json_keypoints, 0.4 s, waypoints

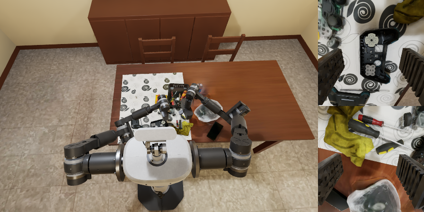R 420 -225 139, 0 0 -100, 97 23 0, 61. L 424 -54 124, 0 -4 -100, -96 -27 1, 60. Camera -180 -13 1382, 49 -1 -87, -4 -100 -1
{"right": {"points": [420.2, -225.0, 259.2, 380.7, -234.2, 139.3, 459.2, -215.9, 139.1]}, "left": {"points": [423.5, -49.1, 243.9, 385.2, -65.2, 124.4, 462.2, -43.5, 123.6]}}

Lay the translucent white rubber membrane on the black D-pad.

{"done": true}
